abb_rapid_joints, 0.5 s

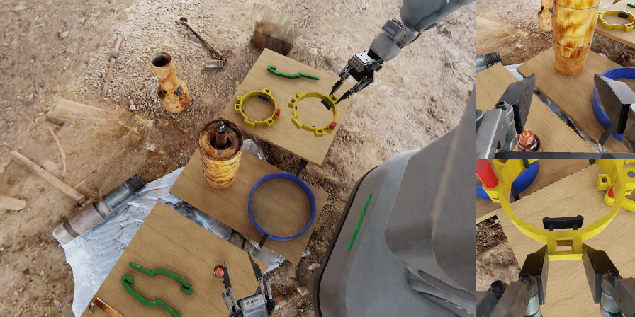R joints 4 -3 -99 102 36 18 -20, 228 -322 221, 30 59 -75, 89 -45 0, 30. L joints 121 -49 -42 -108 -23 -20 31, 258 232 280, 67 -63 -39, -69 -72 -2, 54. Camera 255 238 917, 18 -32 -93, -87 -49 0
T_ROB_R: MoveAbsJ [3.6,-3.0,-98.8,102.4,36.4,18.4,-19.7], vmax, fine, tool0;
T_ROB_R: g_MoveTo 29.9;
T_ROB_L: MoveAbsJ [120.9,-48.7,-41.8,-108.0,-23.2,-19.8,30.5], vmax, fine, tool0;
T_ROB_L: g_MoveTo 54.4;

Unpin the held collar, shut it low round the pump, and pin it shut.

T_ROB_R: MoveAbsJ [4.9,-8.2,-75.9,115.7,36.1,3.3,-38.5], vmax, fine, tool0;
T_ROB_R: g_MoveTo 0.0;
T_ROB_L: MoveAbsJ [113.6,-35.3,-43.7,-124.9,-28.0,-1.0,34.5], vmax, fine, tool0;
T_ROB_L: g_MoveTo 42.4;
